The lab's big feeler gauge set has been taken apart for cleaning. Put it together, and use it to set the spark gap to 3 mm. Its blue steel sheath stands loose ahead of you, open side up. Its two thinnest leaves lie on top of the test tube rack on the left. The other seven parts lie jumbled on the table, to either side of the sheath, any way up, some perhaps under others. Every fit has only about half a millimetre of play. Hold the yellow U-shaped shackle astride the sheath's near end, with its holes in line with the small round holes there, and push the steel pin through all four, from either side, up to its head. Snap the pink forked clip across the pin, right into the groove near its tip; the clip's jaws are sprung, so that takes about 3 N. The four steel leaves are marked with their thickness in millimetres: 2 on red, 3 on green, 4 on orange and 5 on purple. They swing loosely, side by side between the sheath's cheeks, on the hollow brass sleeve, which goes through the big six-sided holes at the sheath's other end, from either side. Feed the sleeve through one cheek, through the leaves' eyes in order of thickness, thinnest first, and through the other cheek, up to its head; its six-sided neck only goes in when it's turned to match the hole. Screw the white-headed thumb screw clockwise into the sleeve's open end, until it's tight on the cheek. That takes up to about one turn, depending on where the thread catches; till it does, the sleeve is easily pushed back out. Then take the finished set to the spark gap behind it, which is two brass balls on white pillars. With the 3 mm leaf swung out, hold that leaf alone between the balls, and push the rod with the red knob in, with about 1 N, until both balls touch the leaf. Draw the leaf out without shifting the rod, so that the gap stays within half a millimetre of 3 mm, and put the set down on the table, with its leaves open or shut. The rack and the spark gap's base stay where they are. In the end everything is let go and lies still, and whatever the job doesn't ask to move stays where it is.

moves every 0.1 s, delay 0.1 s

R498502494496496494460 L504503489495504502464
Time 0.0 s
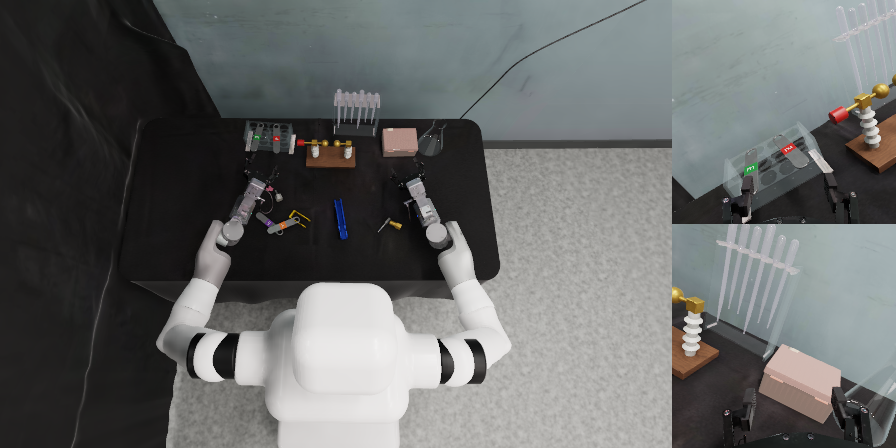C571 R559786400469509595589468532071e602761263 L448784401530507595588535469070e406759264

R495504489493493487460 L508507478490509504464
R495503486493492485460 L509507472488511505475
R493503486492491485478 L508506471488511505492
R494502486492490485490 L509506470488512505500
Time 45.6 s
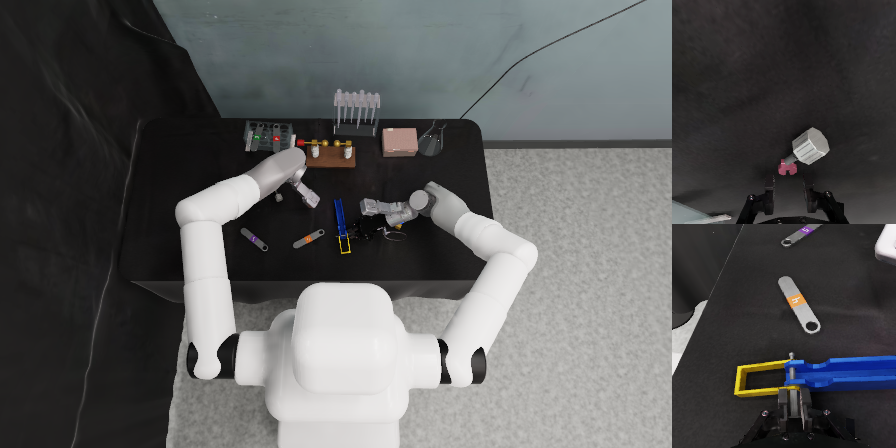C571 R516806347420557482485509598012e603719307 L446808390463591519455500410028e432704323

Le499507499
Le499505499
hold
hold
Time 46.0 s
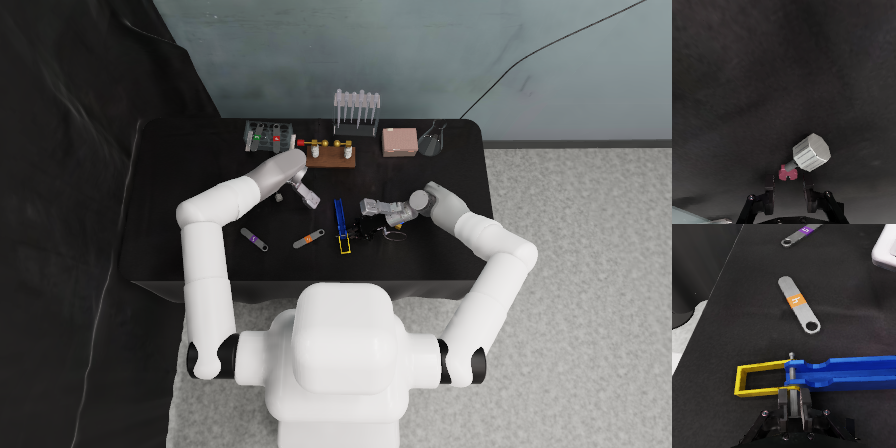C571 R516806347420557482485509598012e603719307 L446809390463591519455500411028e431705323

hold
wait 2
L499500501
L499501501
L500502500
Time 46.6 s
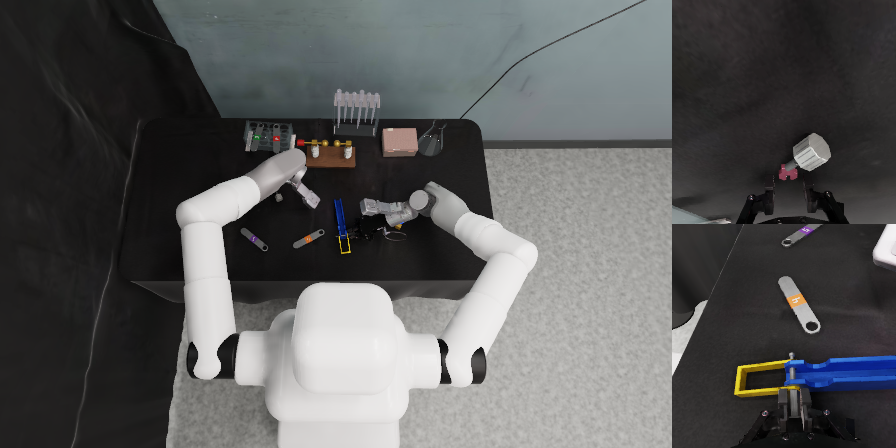C571 R516806347420557482485509598012e603719307 L446809390462591519455500410028e432705323

L500503499
L501503500
L500503500
L501503500
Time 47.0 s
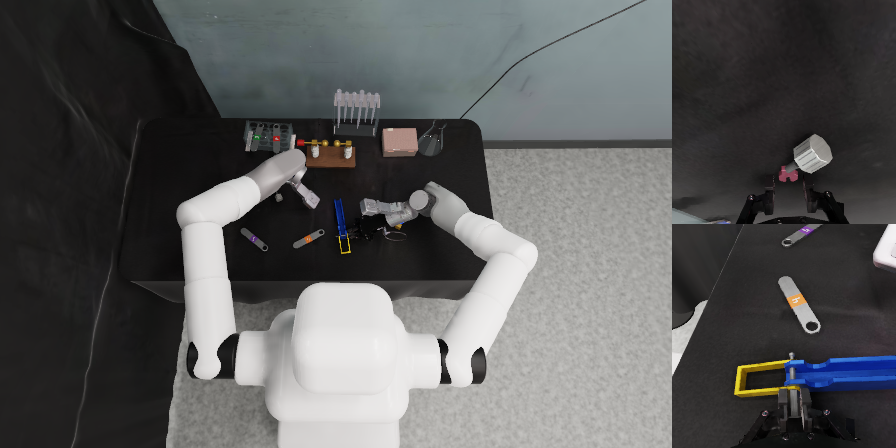C571 R516806347420557482485509598012e603719307 L446810390462591519455500410028e432706323

L501503499
L501503499
L500500500
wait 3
L501501499
L501501499
L501501499500499500471
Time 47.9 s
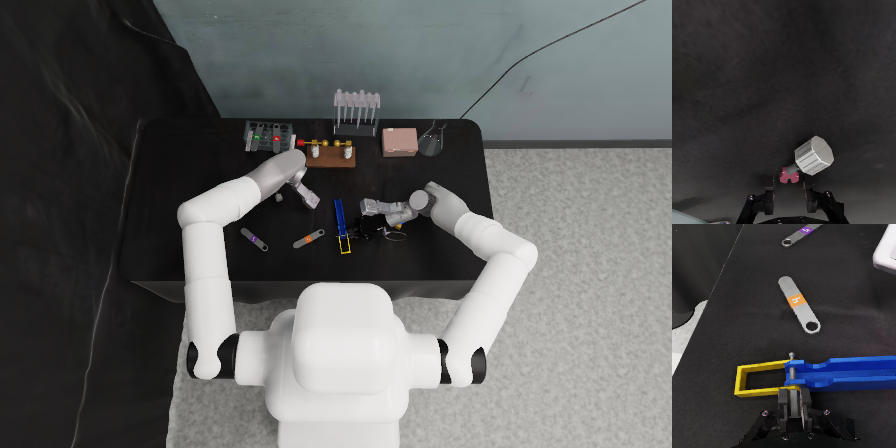C571 R516806347420557482485509598012e603719307 L446810390462591519455500411028e432706323

L501500499500499500471
L501500499500500500482
L501500500500500500484
L501500500500500500484
L501500500500500500484
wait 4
L500488501500502500490
L500477502500504500490
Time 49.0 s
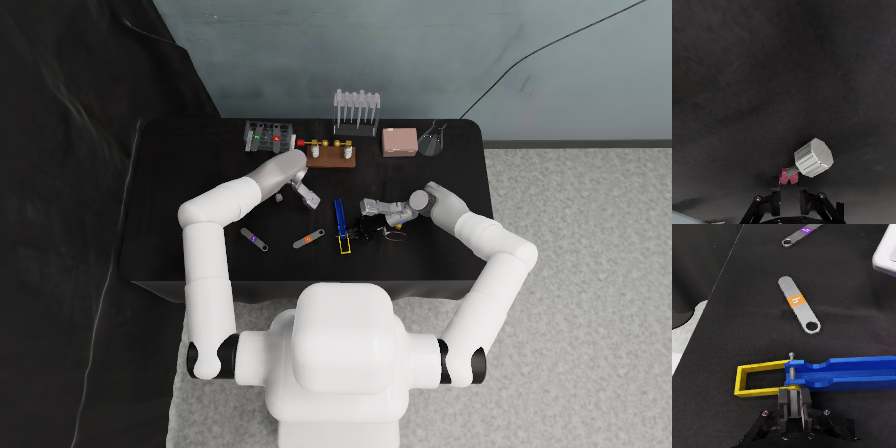C571 R516806347420557482485509598012e603719307 L446809390462591519455500411017e432705323

L499480507500511499490
L499491509499516499490
L498498507499518499490
L499498508500518499490
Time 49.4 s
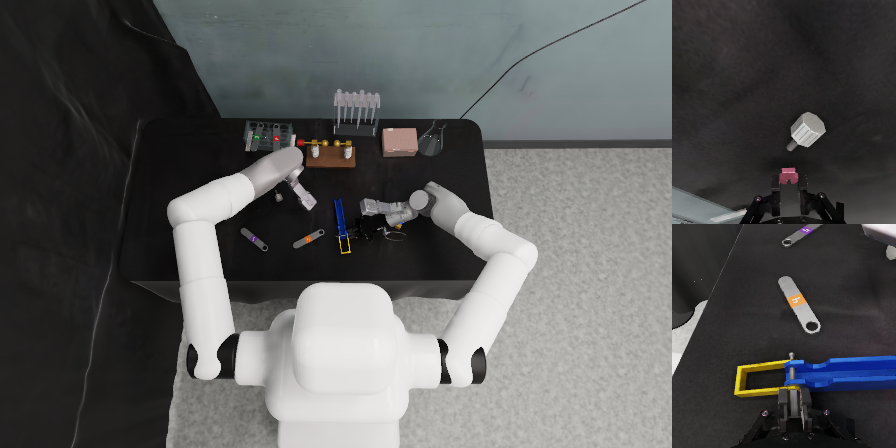C571 R516806347420557482485509598012e603719307 L447804393469592525437500422017e427700322

L498498508500517500490
L498498508500518500490e484503495
L499498508500518500490e482505494
L501500506500517499490
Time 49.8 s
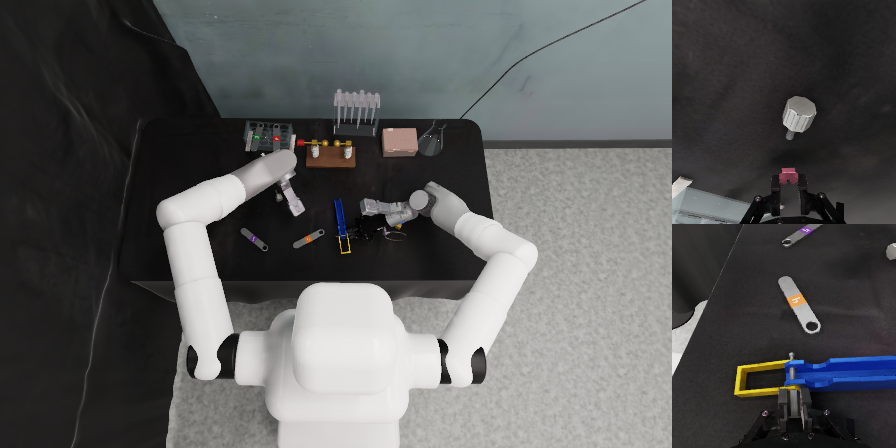C571 R516806347420557482485509598012e603719307 L447803396476591533419500442017e423699321

L502500507501518500490
L499499507501517501490
L497504505501512501490
L498509503501506500490e493512497
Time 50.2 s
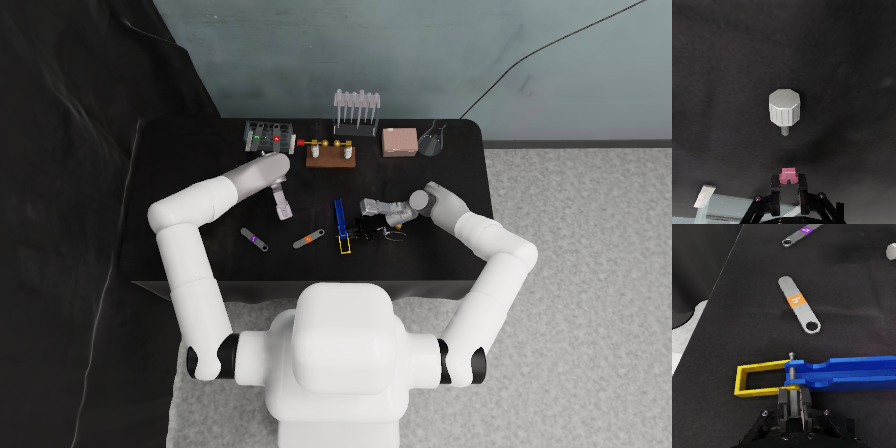C571 R516806347420557482485509598012e603719307 L448804399484591539407500463017e419700320

L498511500500504500490e494515497
L500511499
L500506501500502500490
L500505501
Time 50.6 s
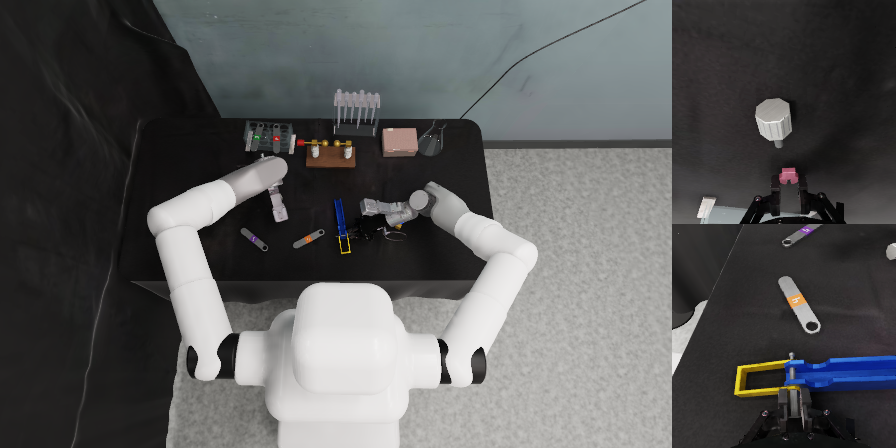C571 R516806347420557482485509598012e603719307 L447807399486591540406500466017e418703319

L500506500
L500508499
L500505500e499508499
L499503500e498507498
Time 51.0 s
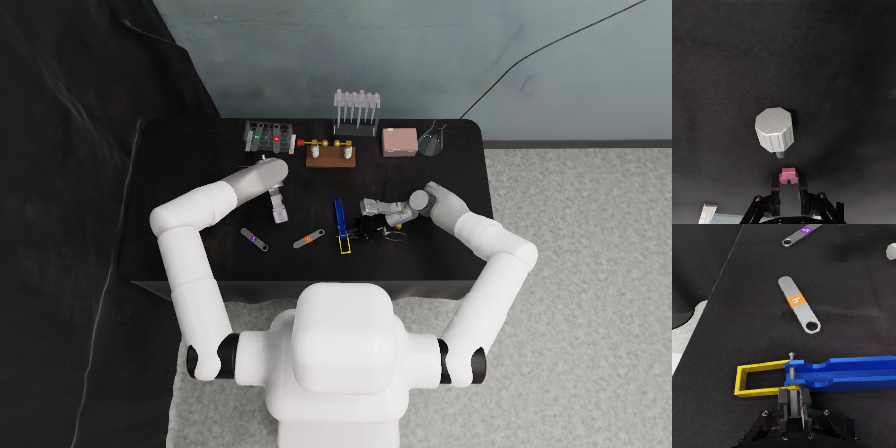C571 R516806347420557482485509598012e603719307 L448809400486590540406500467017e419704320

hold
hold
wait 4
L500500500500500500514
L500500500500500500513
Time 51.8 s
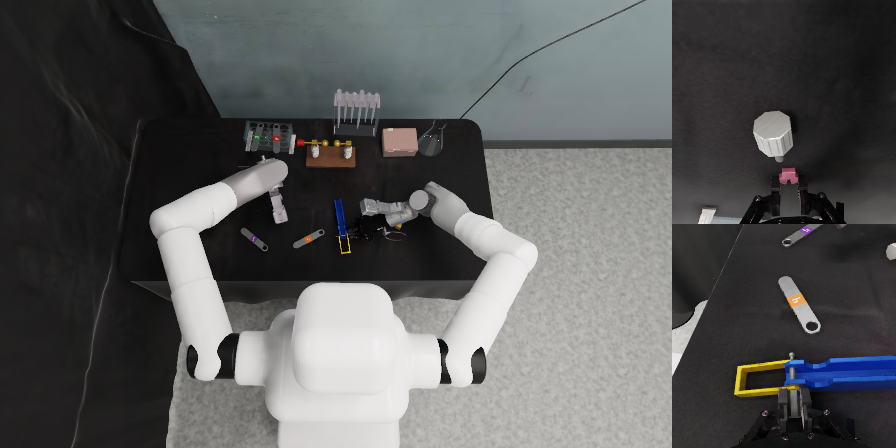C571 R516806347420557482485509598012e603719307 L448810399486591540406500467017e418706319

L500500500500500500511
hold
hold
hold
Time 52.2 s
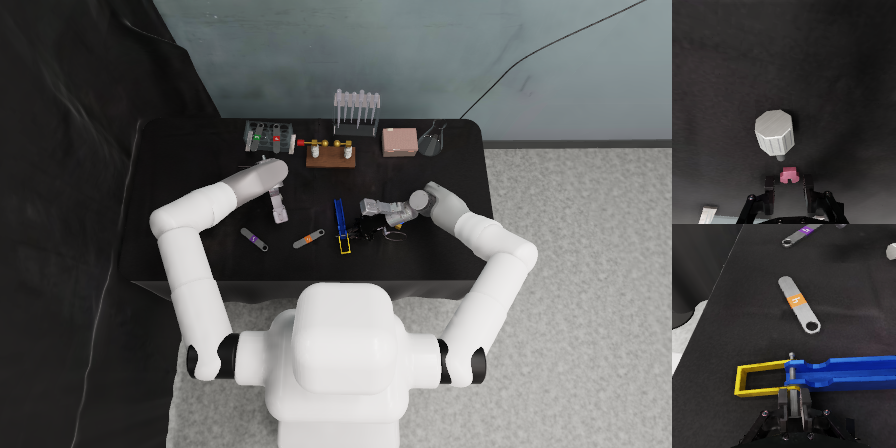C571 R516806347420557482485509598012e603719307 L448810400486591540406500467028e417705319

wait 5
L499489500
L499478500
L502469503507497500500
L504466503513496501500
L505476499514497501500
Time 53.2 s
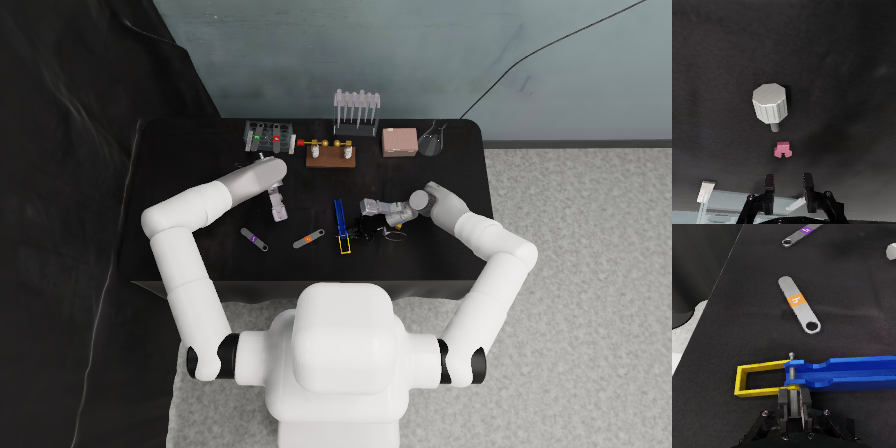C571 R516806347420557482485509598012e603719307 L446801400483588545407501464029e415701318

L504484499515496501500
L503493497514496501500
L504496497514497501500
L502500497512483488500
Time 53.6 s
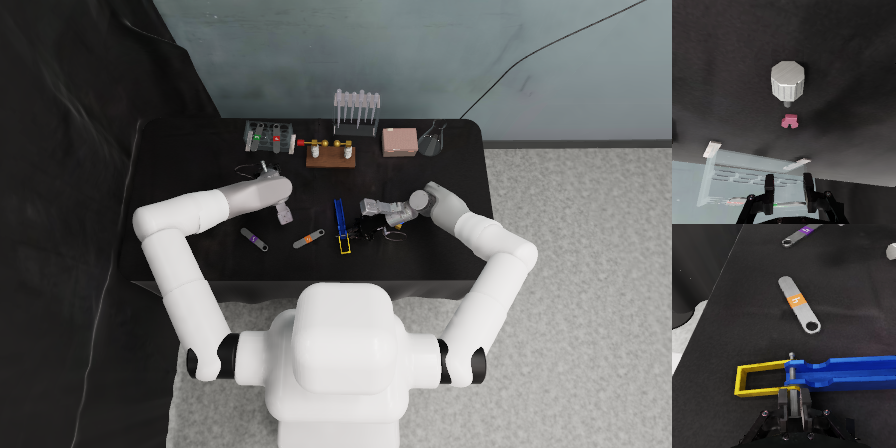C571 R516806347420557482485509598012e603719307 L447795400478575562409508459029e411701316

L502502496511470474500e487528491
L502500499511465468500e486534488
L504502498511465467500
L503501500511465468500
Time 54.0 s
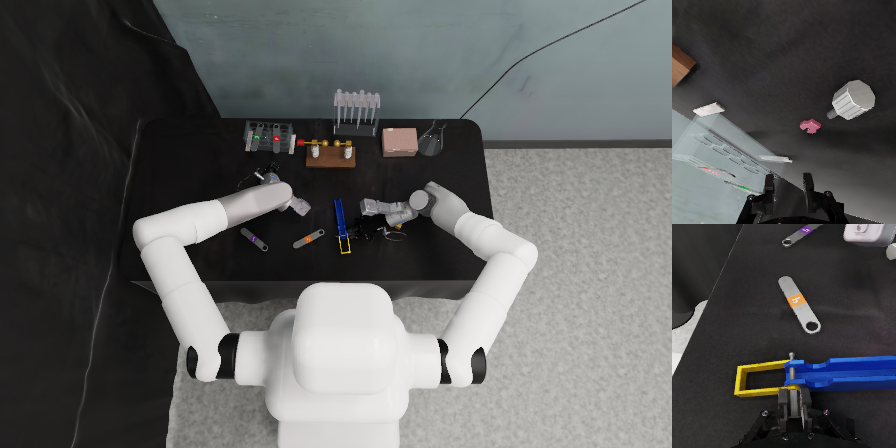C571 R516806347420557482485509598012e603719307 L447795400476572565443544431029e407711313

L503502499511466468500
L501502499511465468500
L501503497511465468500
L499504497511464467500
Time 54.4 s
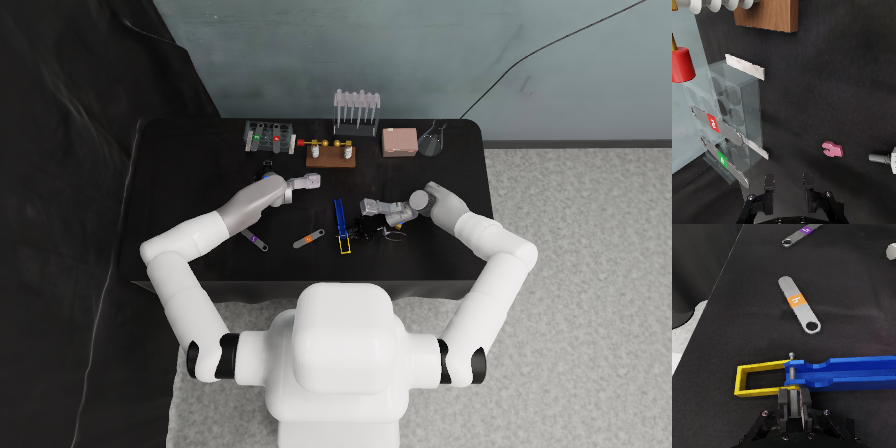C571 R516806347420557482485509598012e603719307 L447794400476571566517570431029e408731304

L502505496505479480500
L500507494505474477500e562581454
L501507494508465468500e594579451
L497514490509458460500e608561453
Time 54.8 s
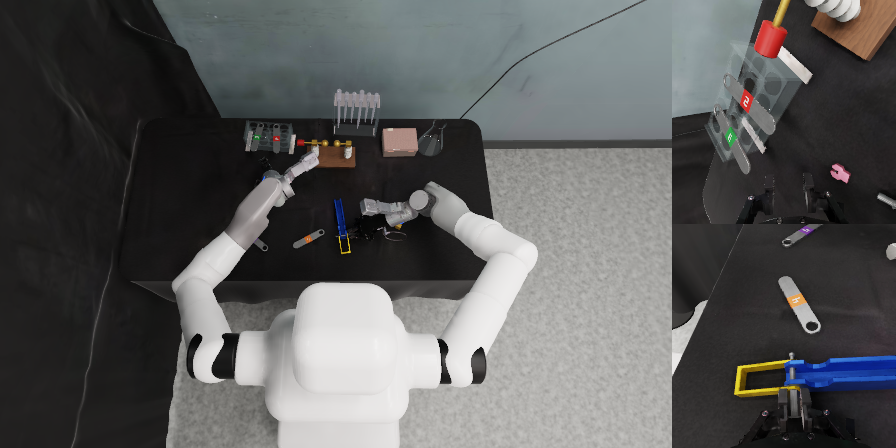C571 R516806347420557482485509598012e603719307 L449791402477569569549569447029e420752293

L495518487509456458500e613535462
L498516489509458460500e605508476
L504510493509462463500
L503505496510464465500
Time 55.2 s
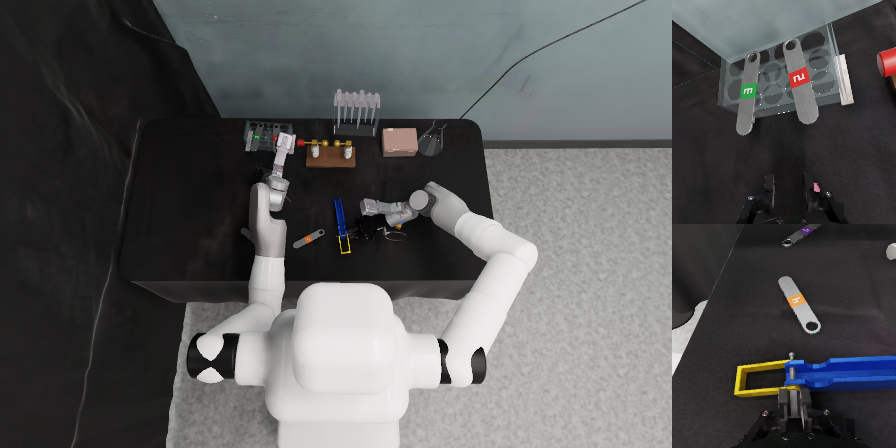C571 R516806347420557482485509598012e603719307 L448794400477571566594533497029e457766280

L497503497514474478500
L497503495519481486500
L498510492519489494500e489514465
L501514492516495499500e483512469
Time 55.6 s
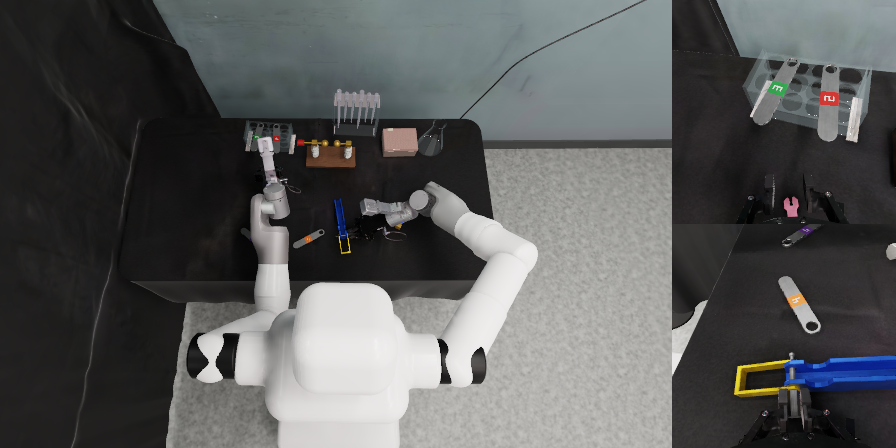C571 R516806347420557482485509598012e603719307 L448795400475559577595503530029e460768273

L498513495510497502500
L500514496504499501500
L500510498502500500500e484503497
L498508499502499500500e480503499
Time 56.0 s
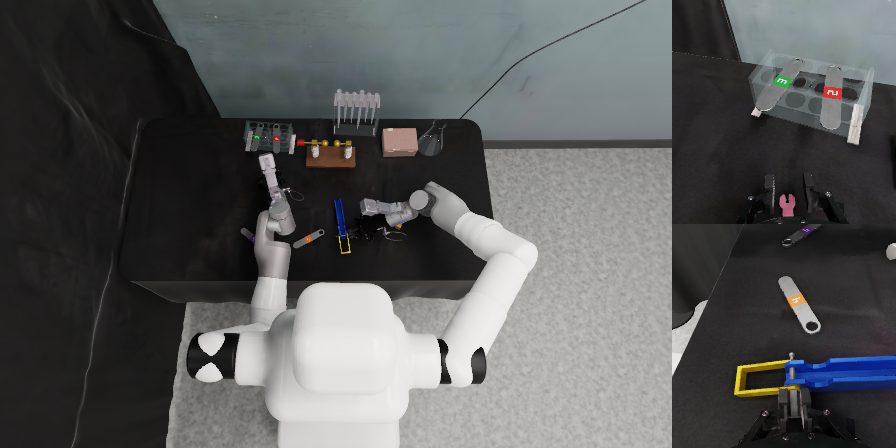C571 R516806347420557482485509598012e603719307 L448799399472551582595500532029e456770266

L497507500503499502500
L499507500
L499508499501500501500
L499504500e486501501
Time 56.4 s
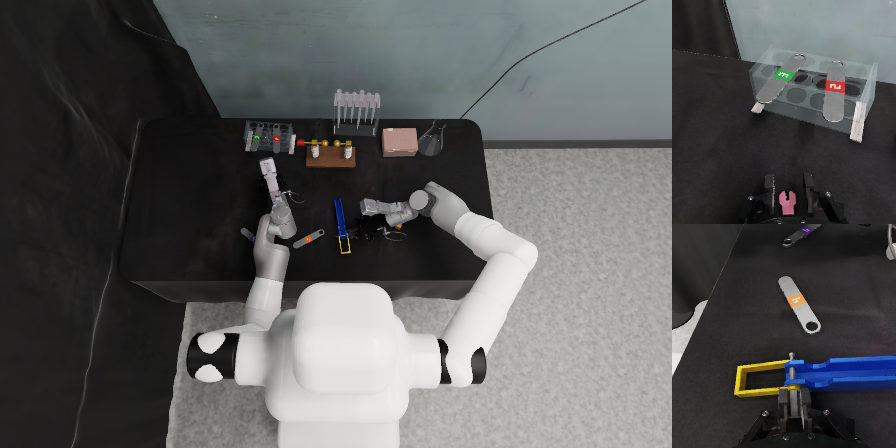C571 R516806347420557482485509598012e603719307 L448801399471548583594500533029e451771266

L499502499e487500502
L498498501
L499497501
L499498501
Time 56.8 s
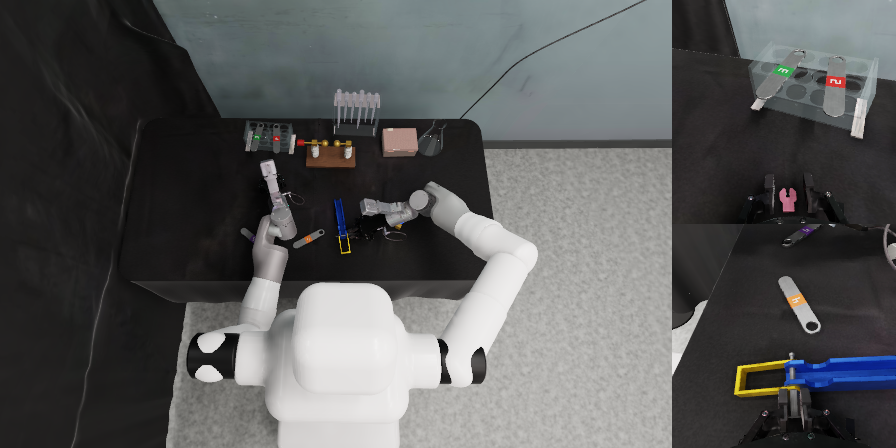C571 R516806347420557482485509598012e603719307 L448803399471547583595500532029e448771266

L499498501
hold
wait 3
L499505500
L499509500
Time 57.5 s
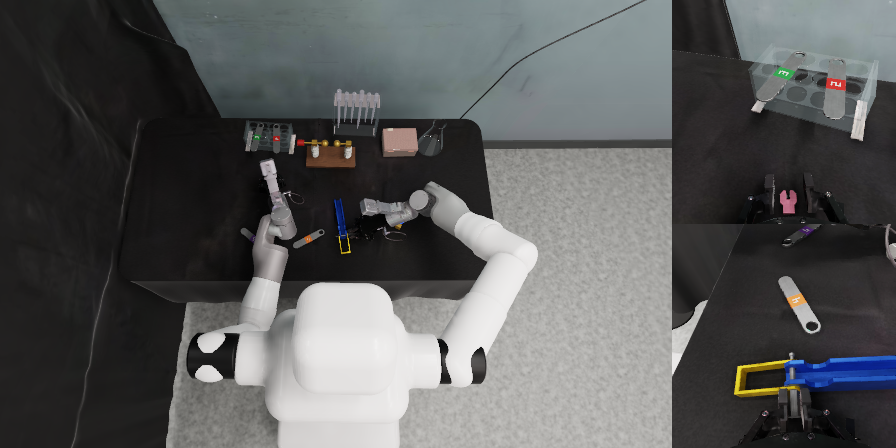C571 R516806347420557482485509598012e603719307 L448802399471547583595500533029e448771266

L499511500
L499509500e485499504
L499507500e483499504
L499506501
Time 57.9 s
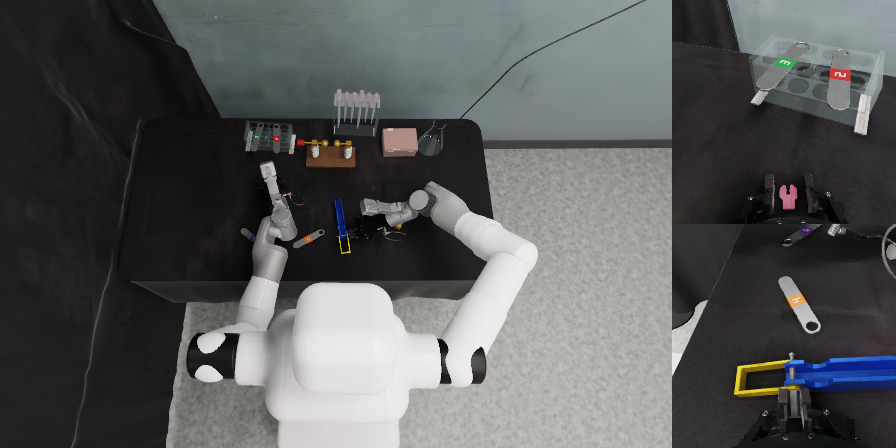C571 R516806347420557482485509598012e603719307 L448806399471547583594500533029e446771267

L501508500
L501506500
L501504500e489499503
L501503500e487499504
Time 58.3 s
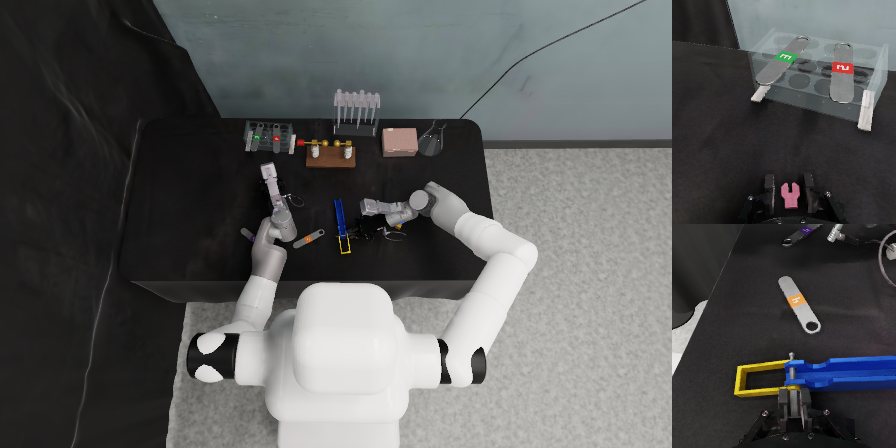C571 R516806347420557482485509598012e603719307 L448808399471547583594499533029e443771268

L499501500501501500470
L500501500500500500470
L500501500500500500482
L501501500500500500483
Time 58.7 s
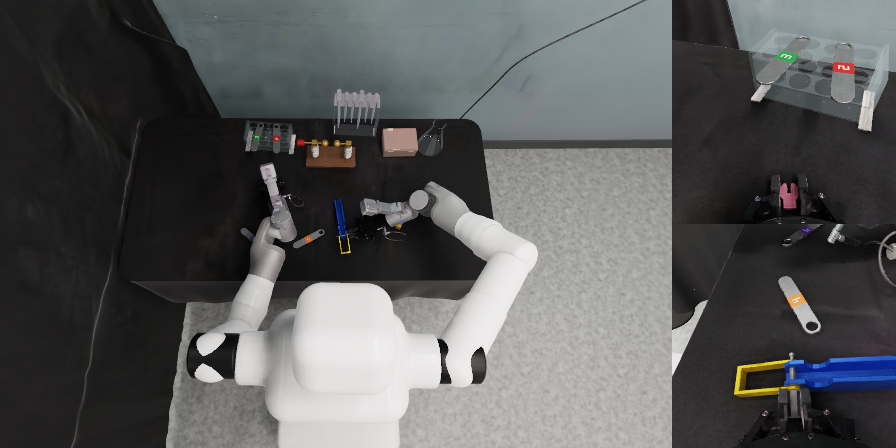C571 R516806347420557482485509598012e603719307 L447808399471547583594500533017e441770268

L501501500500500500483
L501501499500500500483
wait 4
L499489499499500497490
L497477499498499495490
L489475499498496489490
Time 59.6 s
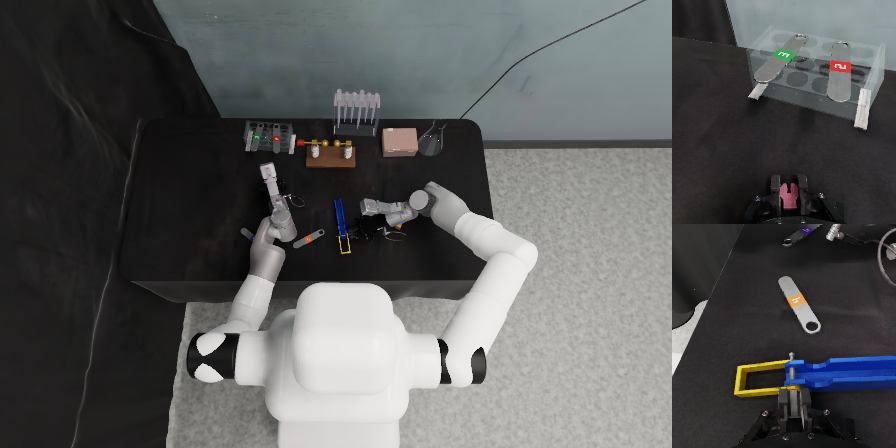C571 R516806347420557482485509598012e603719307 L448807398472549583594498533017e441771268

L486482498497495484490
L484487497497494482490e495499501
L484489497497494482490e494499503
L482488498497494484490
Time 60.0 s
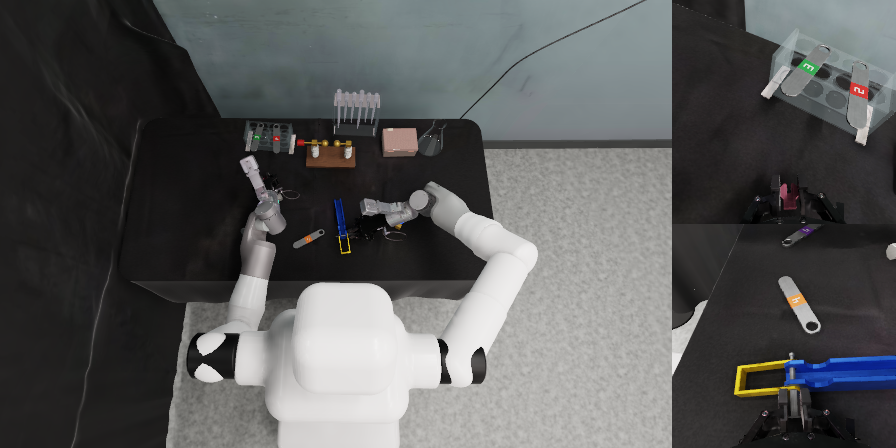C571 R516806347420557482485509598012e603719307 L444801397480560578589478540017e441771268

L483487498497494483490
L487488497496494482490
L486488496496493483490e500498508
L490488496496493482490e498498509
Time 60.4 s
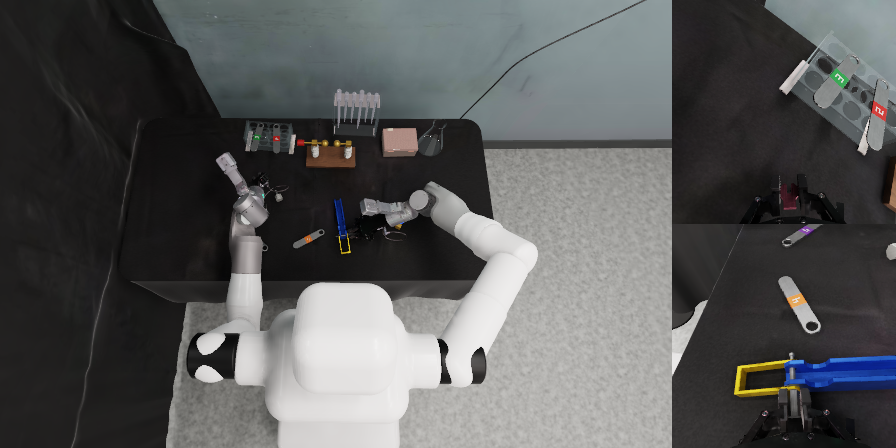C571 R516806347420557482485509598012e603719307 L440798394491569572578460549017e443770270

L488489494495493484490
L493490493495493484490
L498491492495492483490
L502492489494492483490e503498506
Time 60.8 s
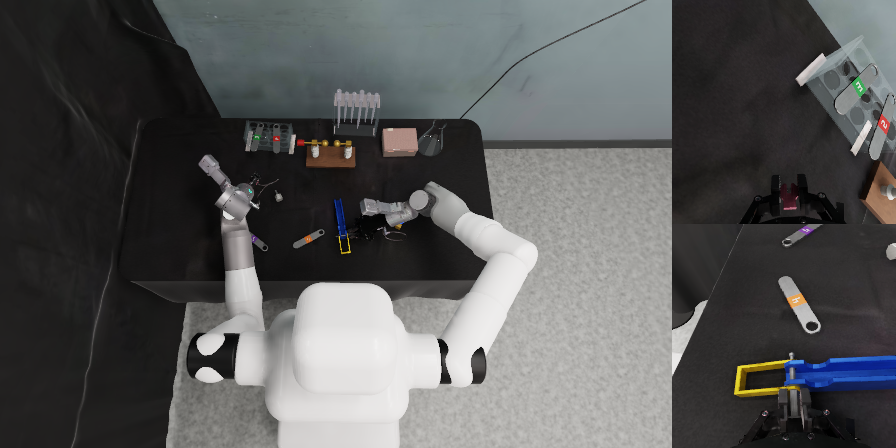C571 R516806347420557482485509598012e603719307 L437796390504577563559447561017e446769273

L505492487494492484490e496499503
L505494484493492487490
L510495483492492485490
L514495483492492484490e411492488
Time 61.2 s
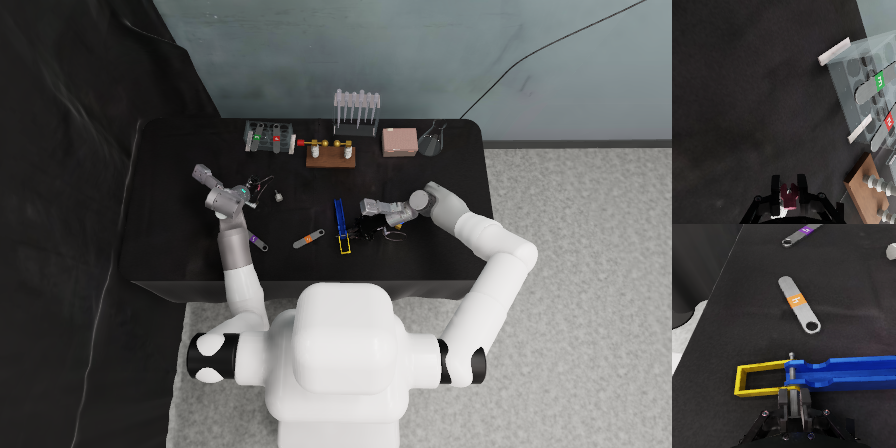C571 R516806347420557482485509598012e603719307 L444793384519581556535441573017e441768274

L504501478490493490490
L511503477491494494490
L523501478492494493490e463486496
L525500479493496493490e471487498
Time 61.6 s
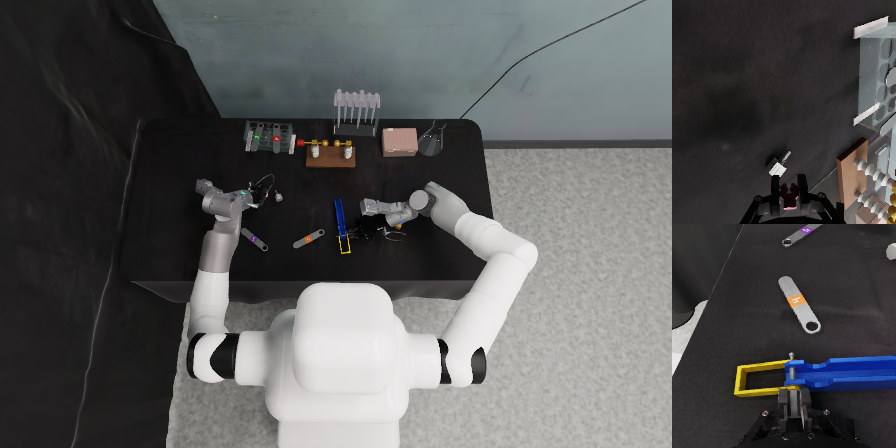C571 R516806347420557482485509598012e603719307 L449793376525584548519447583017e419765271

L523500480493496495490
L527500481493495494490
L530499480493495492490
L529500481494495493490
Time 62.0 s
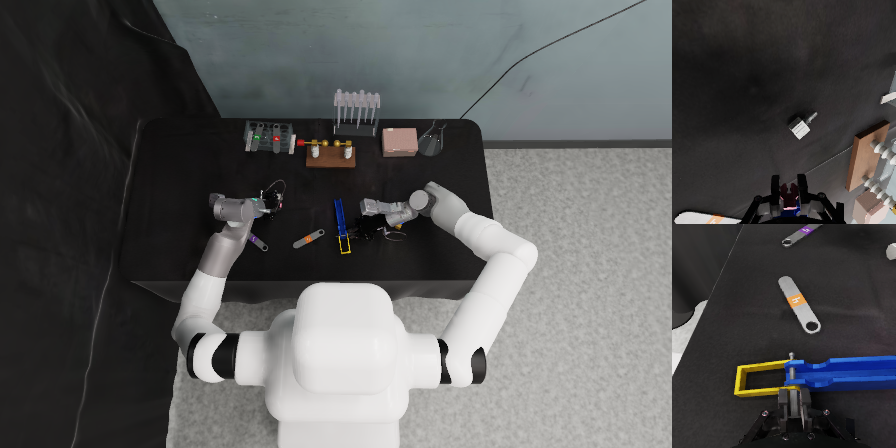C571 R516806347420557482485509598012e603719307 L460794367531586540507456589017e413762270

L529501482494496495490
L532502482494497494490e500500502
L520499490497498497490
L520499490498498498490
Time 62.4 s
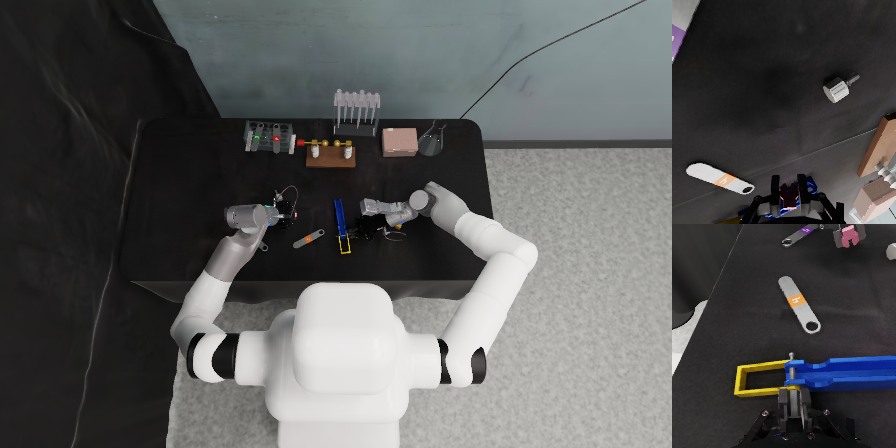C571 R516806347420557482485509598012e603719307 L472795359536587534498464593017e413762270

L528500487497497496490
L535502484496498495490e507503503
L522501490497499497490e499498505
L520500491498499498490
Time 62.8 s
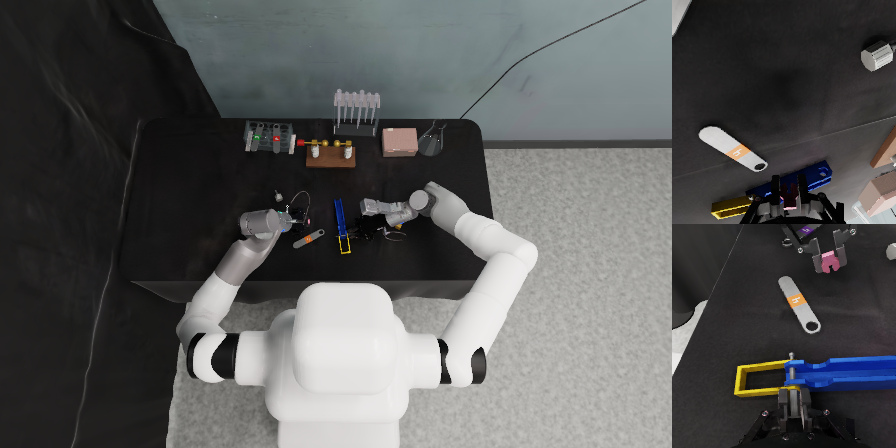C571 R516806347420557482485509598012e603719307 L484796353539587530493470595017e416764271

L526501490498497498490
L535502485497498497490
L523500490498499498490
L520500492498499498490e502499506
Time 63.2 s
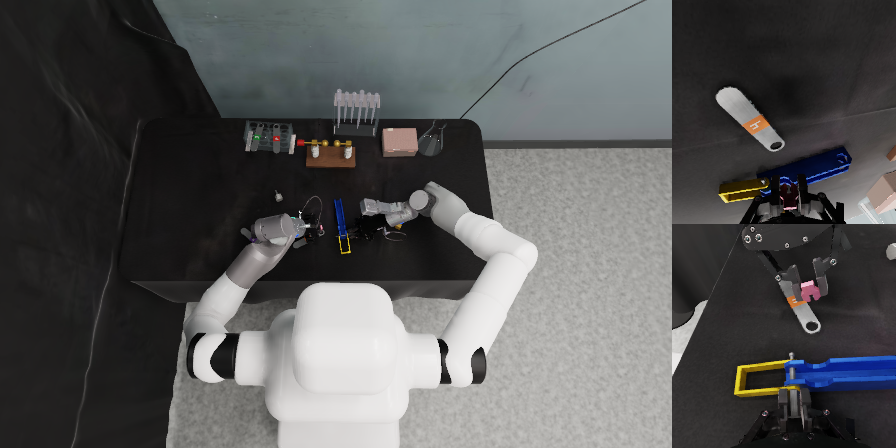C571 R516806347420557482485509598012e603719307 L493797349540587529489474596017e419765272

L520501492498499498490e503499507
L519501492498499498490
L517501494
L514501495499499499490
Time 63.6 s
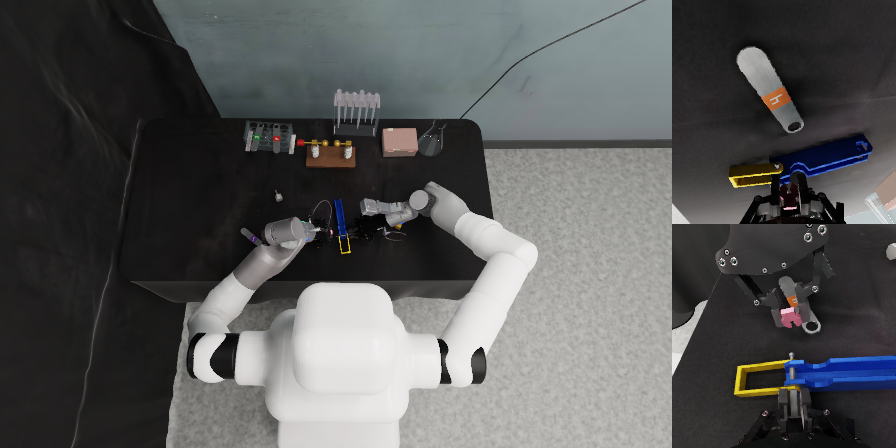C571 R516806347420557482485509598012e603719307 L501798345543587527486477596017e422765273

L510501496
L505503500
L502505501500500499490
L502507501
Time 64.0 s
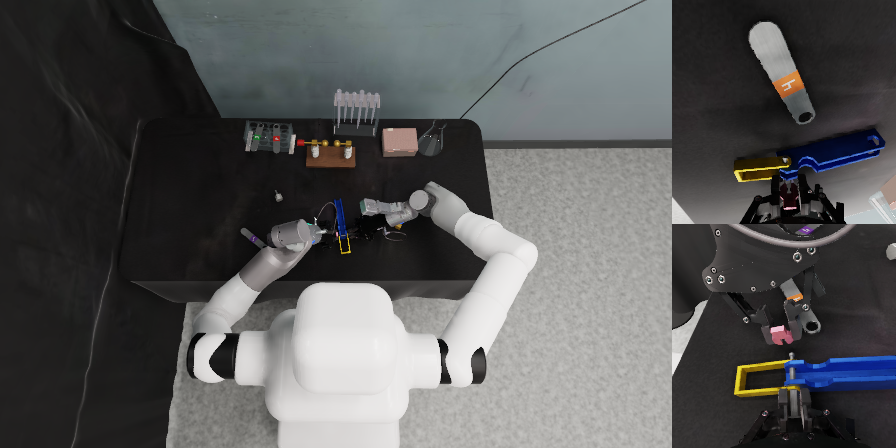C571 R516806347420557482485509598012e603719307 L504799344543586526486478597017e424766273

L501507502499499500490
L501506502
L501505502
L501502501
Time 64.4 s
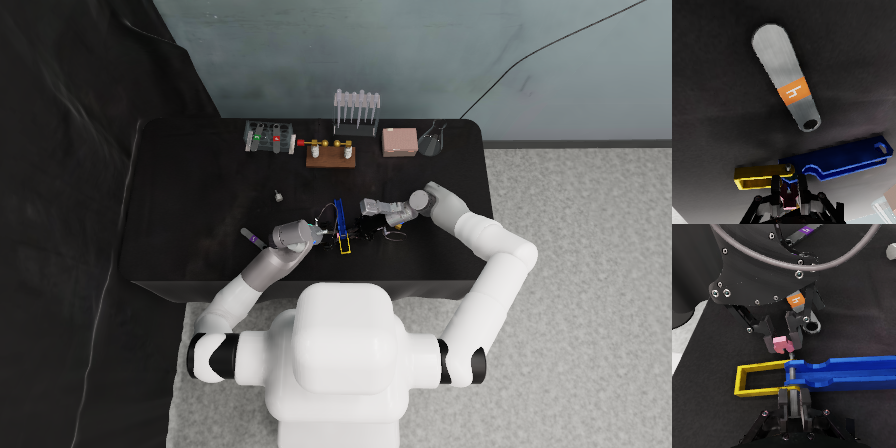C571 R516806347420557482485509598012e603719307 L505802344543587525485479597017e425767272

hold
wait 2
L500500501
L500501502
L500503502
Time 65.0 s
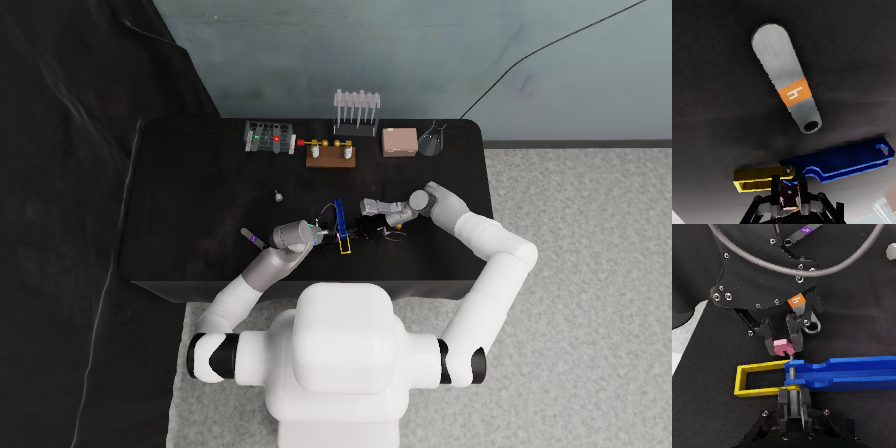C571 R516806347420557482485509598012e603719307 L505802345543587525485479597017e426767272

L500504501
L499505501
L499505502
L499504502
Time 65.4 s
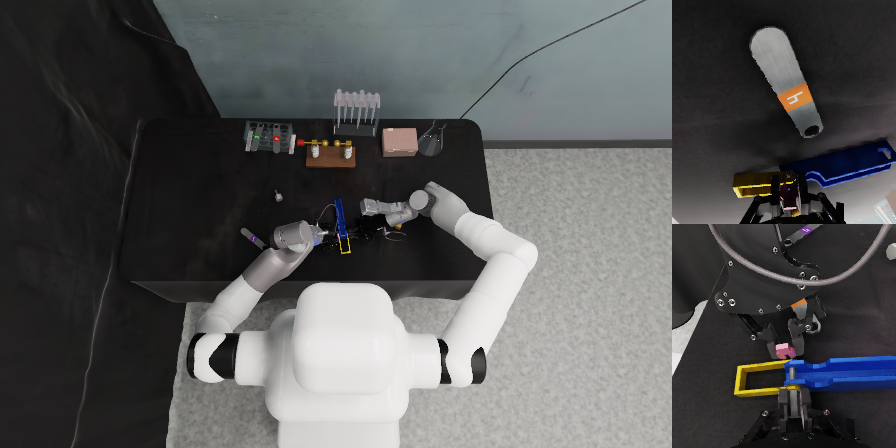C571 R516806347420557482485509598012e603719307 L505804345543587525486479597017e426767271

L499503501
hold
hold
hold
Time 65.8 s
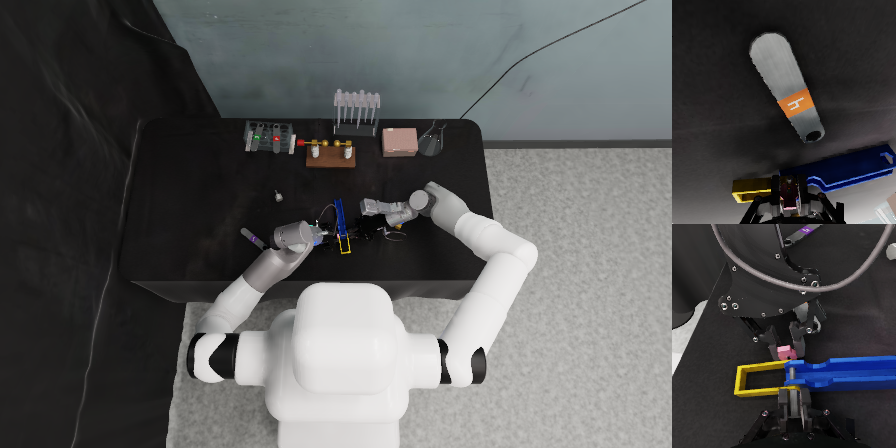C571 R516806347420557482485509598012e603719307 L505805345543587525485479597017e426767271

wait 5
L500501501
hold
L500502500
L500502501
L500503500
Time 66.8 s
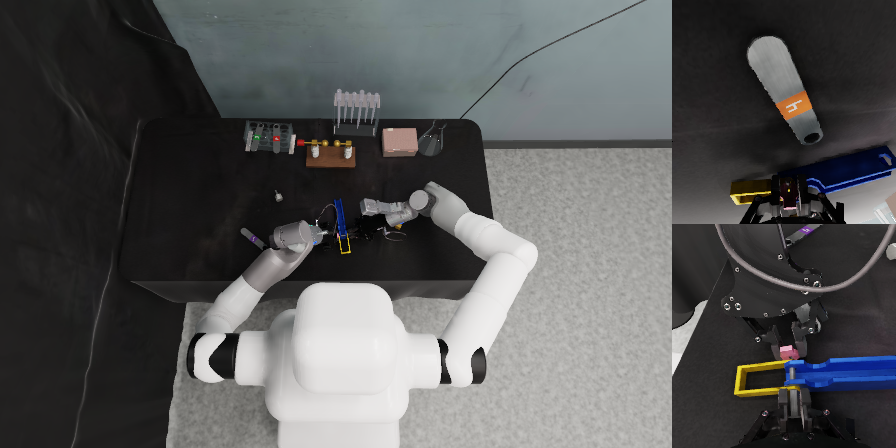C571 R516806347420557482485509598012e603719307 L505806345543587525485479597017e426767271

L500502501
L500502501
L500502501
L500502501
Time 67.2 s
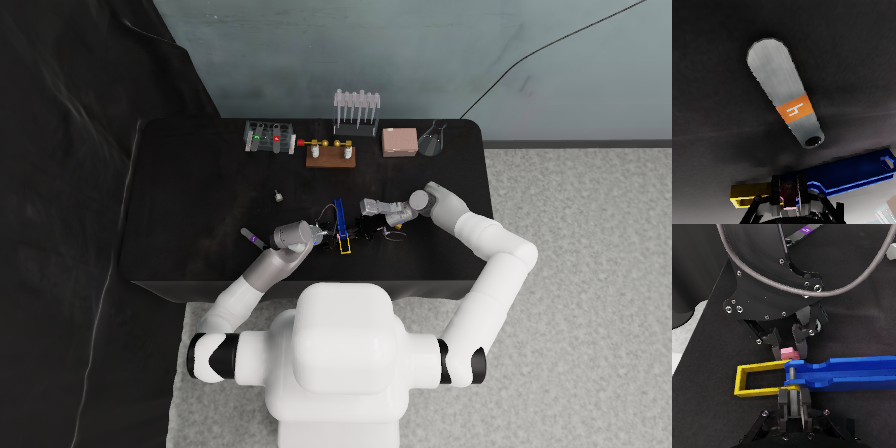C571 R516806347420557482485509598012e603719307 L505806346543587525485479597017e426767271

L500503501
L500503501
L499503501
L499503501
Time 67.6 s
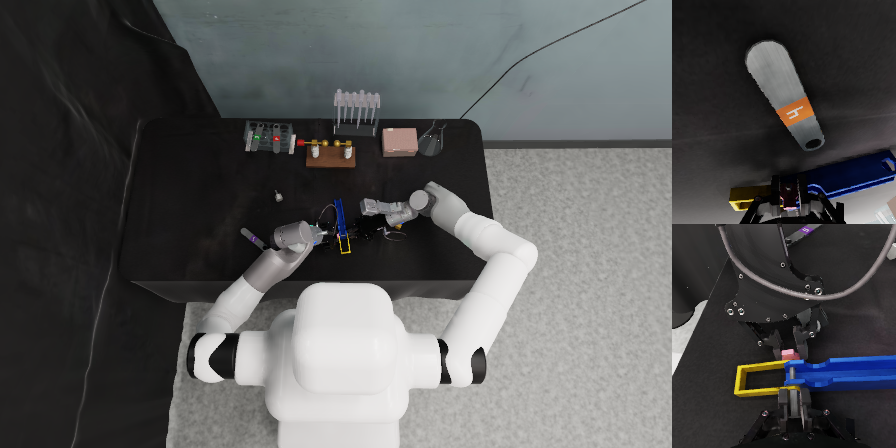C571 R516806347420557482485509598012e603719307 L505807346543587525486479597017e427768270

L500503501
L500502500
hold
hold
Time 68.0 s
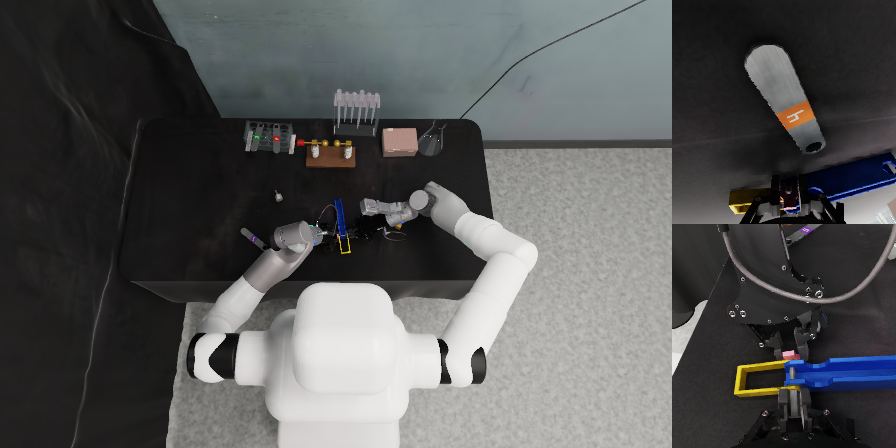C571 R516806347420557482485509598012e603719307 L505808346543587525485479597017e427768270

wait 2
R500500500500499500514 L500501500500500500514
R500500500500499500514 L499501500500500500510
R501499501500500500511 L499500500500500500508
R503499501 L499498500
R503499501
